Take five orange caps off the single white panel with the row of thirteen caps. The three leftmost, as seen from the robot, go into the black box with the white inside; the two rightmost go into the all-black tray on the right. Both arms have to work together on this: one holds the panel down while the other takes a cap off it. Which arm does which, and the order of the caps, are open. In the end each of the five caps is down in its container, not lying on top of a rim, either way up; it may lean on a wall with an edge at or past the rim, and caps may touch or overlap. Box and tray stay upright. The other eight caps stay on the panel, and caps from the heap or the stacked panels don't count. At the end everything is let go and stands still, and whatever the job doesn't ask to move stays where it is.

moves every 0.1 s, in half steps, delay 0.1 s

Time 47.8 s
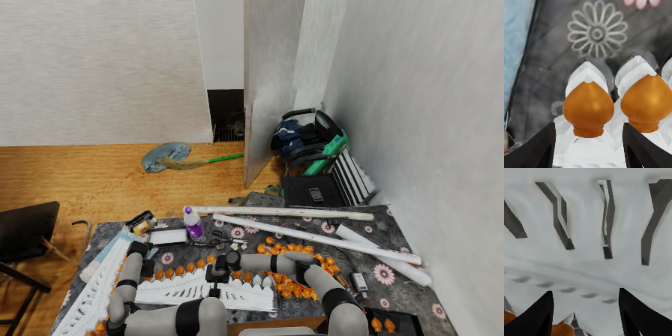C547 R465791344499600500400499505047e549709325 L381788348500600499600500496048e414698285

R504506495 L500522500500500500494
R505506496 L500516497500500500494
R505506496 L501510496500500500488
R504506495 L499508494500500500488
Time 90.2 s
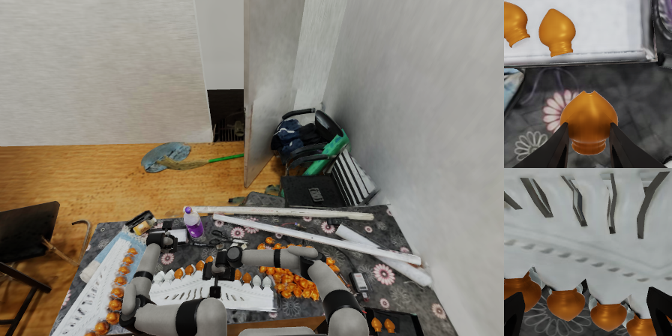C547 R467781343501600499400501504089e552702328 L401783380491594534599507508029e418704291

R489472501 L500496530509498502500
R490478503 L500492533510498500500
R492482504 L497494536512498501500
R492482504 L497496536512498501500
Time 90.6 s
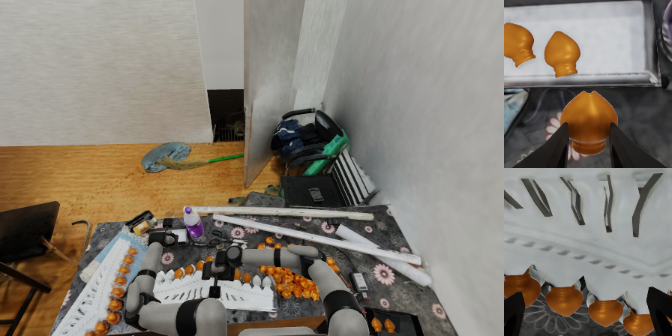C547 R466779342500600499400500503089e552701328 L400783386488591539599509510029e420706294

R492484504 L502498534510498500500
R492484504e495480504 L501496531510498500500
R493486502e493480502 L501492521507498501500
R495492504 L501494518507498501500
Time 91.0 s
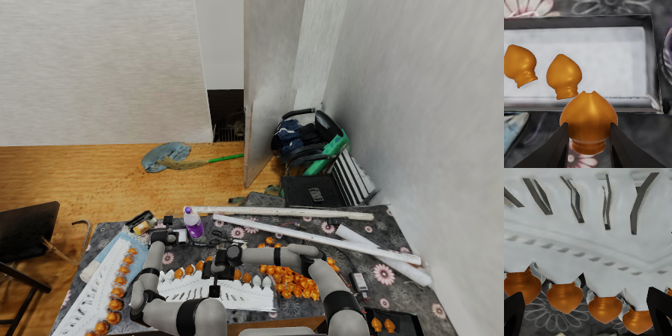C547 R466777343500600499400500504089e552700328 L400784391487589544599509511029e422708296

R497500498 L496496522507498501500
R497500498 L496498522506498502500
R497500498 L500498523507498501500
L502494524507498501500
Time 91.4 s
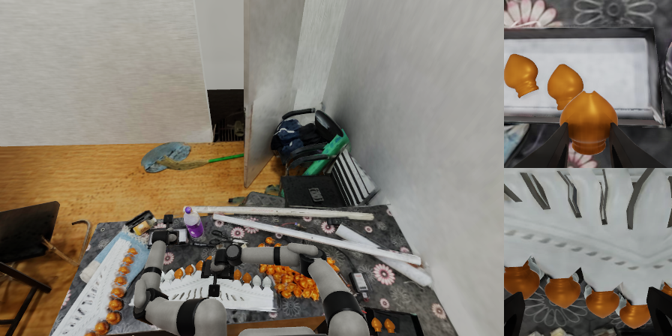C547 R465777343500600500400500503089e552699328 L399785393486588546599510512029e424709298

L498496519507500501500
L499494517507500501500
L499496514
L499498514504498501500
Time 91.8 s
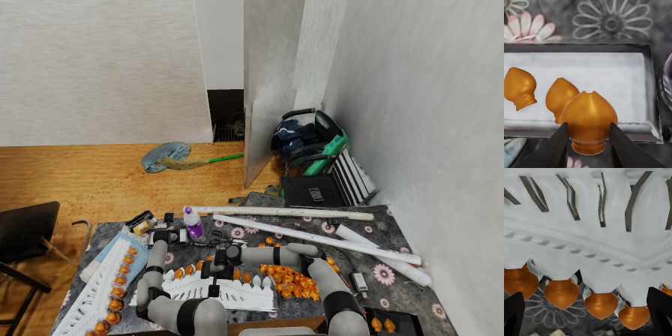C547 R465777343500600500400500503089e552699328 L399785396485586549599510513029e425710299

L499496517506498499500
L499494514
L499494512504500501500
L500498513506500502500
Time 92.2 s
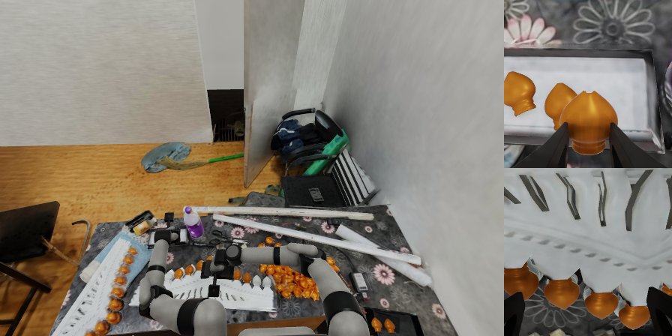C547 R465777343500600500400500503089e552699328 L399785398484585550599510514029e426710300

L500500513507498501500
Re496490502 L499504512
Re496490502 L495506509
L498506509504498501500
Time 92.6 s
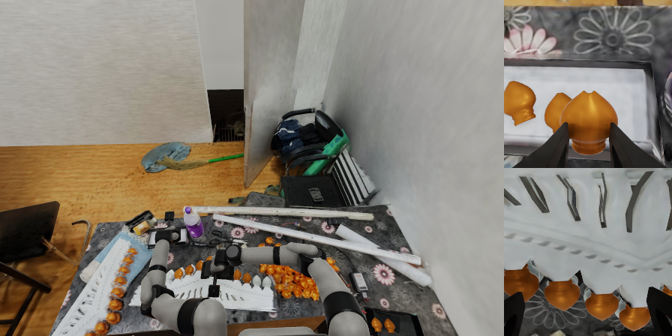C547 R465777343500600499400500503089e552698328 L399786399483584552598510515029e427711301

L503498512507500501500e506514499
L499496507
hold
L504504501
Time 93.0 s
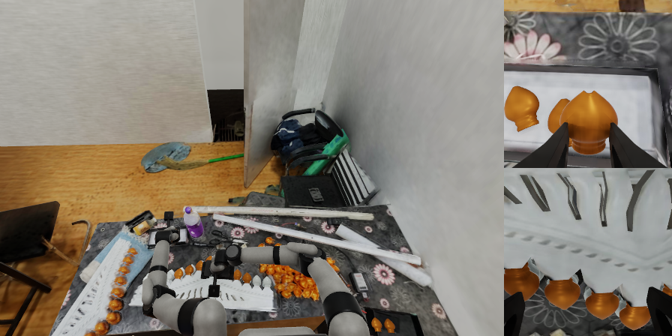C547 R465777343500600500400500503089e551697328 L398786401482582554598511516029e428713301

L504502501
L502500501
hold
hold
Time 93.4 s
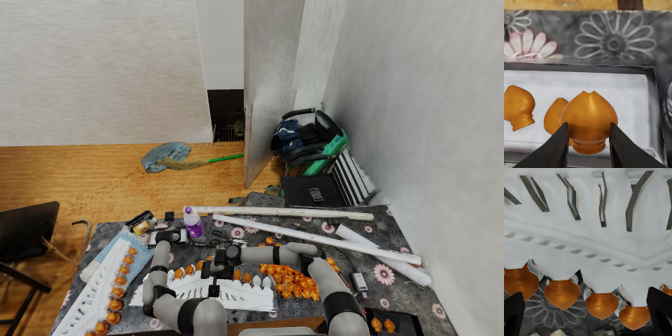C547 R465777343500600500400500503089e551697328 L398786401483582554598510515029e428713301

hold
L499510502
L499522502
L503530502
L502526504
L502518504
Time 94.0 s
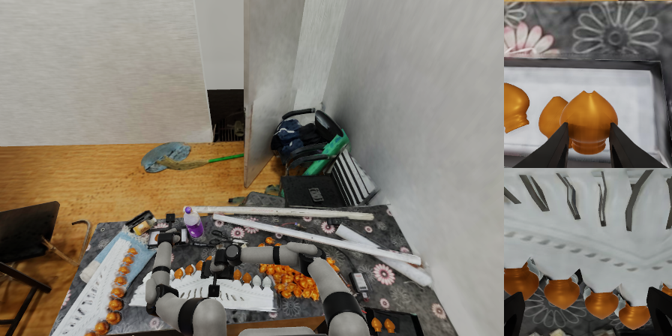C547 R465777343500600500400500503089e551697328 L398791401483582554598511515029e430714303

L502512504
L501510506
L499504504501500498520
L501498506501500498520
